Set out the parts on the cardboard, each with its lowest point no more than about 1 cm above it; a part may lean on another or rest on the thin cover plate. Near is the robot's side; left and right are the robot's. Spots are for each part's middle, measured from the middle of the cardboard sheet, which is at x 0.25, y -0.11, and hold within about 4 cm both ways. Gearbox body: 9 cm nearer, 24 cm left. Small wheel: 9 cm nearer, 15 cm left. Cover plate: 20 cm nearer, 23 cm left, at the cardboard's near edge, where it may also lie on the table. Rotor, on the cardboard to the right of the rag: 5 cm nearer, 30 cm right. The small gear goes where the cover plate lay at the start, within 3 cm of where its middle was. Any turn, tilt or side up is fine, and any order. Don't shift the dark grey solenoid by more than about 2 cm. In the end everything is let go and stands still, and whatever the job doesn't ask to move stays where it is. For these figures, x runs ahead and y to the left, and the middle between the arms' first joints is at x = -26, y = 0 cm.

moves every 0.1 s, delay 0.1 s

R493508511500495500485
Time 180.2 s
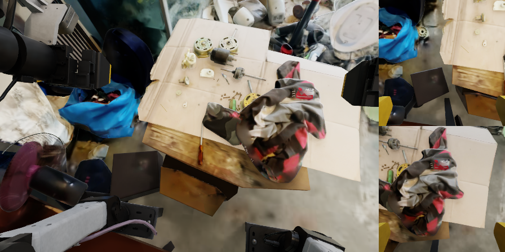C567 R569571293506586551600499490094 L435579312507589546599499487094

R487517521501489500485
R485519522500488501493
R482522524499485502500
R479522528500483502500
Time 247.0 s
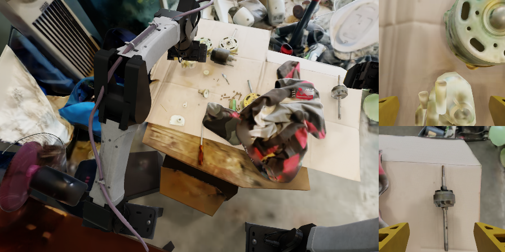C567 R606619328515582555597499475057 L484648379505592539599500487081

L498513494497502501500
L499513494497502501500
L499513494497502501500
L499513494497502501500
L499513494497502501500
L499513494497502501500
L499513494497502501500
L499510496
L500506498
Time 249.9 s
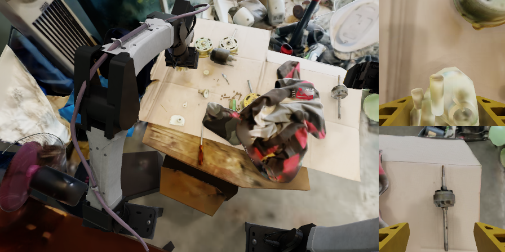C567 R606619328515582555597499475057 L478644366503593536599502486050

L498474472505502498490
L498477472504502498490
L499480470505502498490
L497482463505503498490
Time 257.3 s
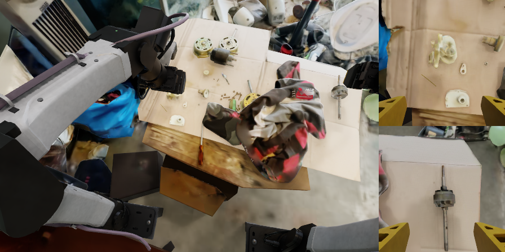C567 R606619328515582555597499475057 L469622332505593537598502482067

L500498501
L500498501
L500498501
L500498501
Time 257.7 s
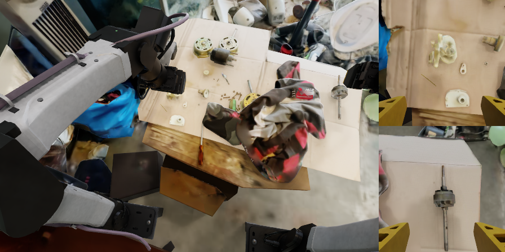C567 R606619328515582555597499475057 L469622332505593536598502482067

L500498501
L500498501
L500498501
L500498501
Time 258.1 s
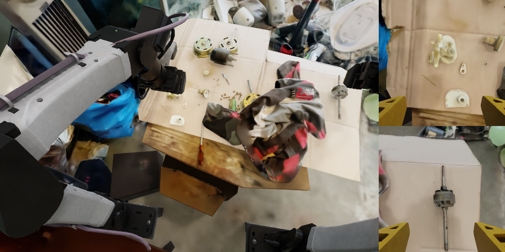C567 R606619328515582555597499475057 L469622332505593537598501482067

L500498501
L500498501
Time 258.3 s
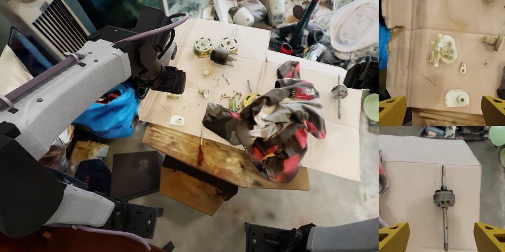C567 R606619328515582555597499475057 L469622332505593536598501482067

done
